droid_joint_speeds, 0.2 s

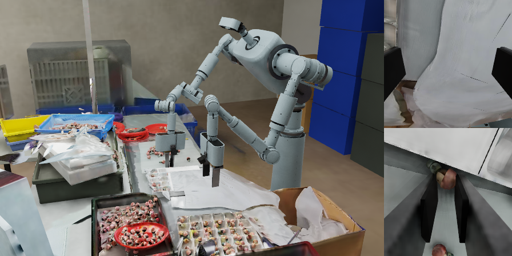R joints -1 103 -154 55 -150 81 -42, 518 21 21, 10 8 -99, 98 18 11, 16. L joints -156 -89 102 -113 -7 132 -17, 456 407 134, 1 -1 -100, 1 -100 1, 88. Camera 999 1680 857, -32 -88 -34, -94 34 0

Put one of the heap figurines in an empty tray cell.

[0.00, -0.13, -0.01, 0.23, 0.05, 0.09, -0.01, 0.84, 0.00, 0.00, 0.00, 0.00, 0.00, 0.00, 0.00, 0.00]
